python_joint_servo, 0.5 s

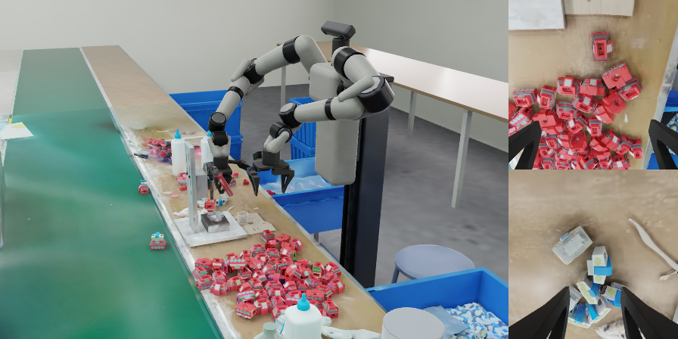R joints -53 48 -76 -96 -55 -36 -56, 367 -175 67, 2 -8 -100, 6 99 -8, 42. L joints -55 73 -75 -141 -8 59 -56, 314 181 187, 4 2 -100, -100 1 -4, 90. Camera 940 1687 853, -33 -88 -34, -93 36 0
right.servo_j([-0.925, 0.845, -1.322, -1.672, -0.957, -0.630, -0.979])
right.gripper.move(0.042)
left.servo_j([-0.952, 1.273, -1.307, -2.463, -0.134, 1.022, -0.985])
left.gripper.move(0.090)

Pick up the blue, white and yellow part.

right.servo_j([-0.908, 0.817, -1.319, -1.638, -1.009, -0.670, -0.946])
left.gripper.move(0.089)
